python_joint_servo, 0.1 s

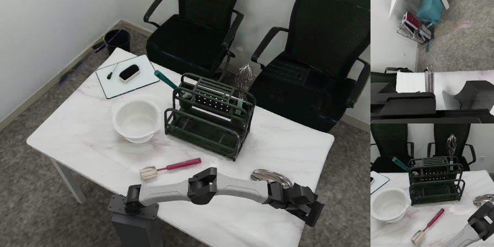R joints -82 157 144 -31 -18 42, 166 -639 37, 39 -64 -66, -74 21 -64, 60. Camera -473 -314 1302, 58 12 -81, 21 -98 0
arm.servo_j([-1.438, 2.733, 2.513, -0.547, -0.307, 0.742])
arm.gripper.move(0.060)

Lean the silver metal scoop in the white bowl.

arm.servo_j([-1.440, 2.722, 2.505, -0.533, -0.309, 0.740])
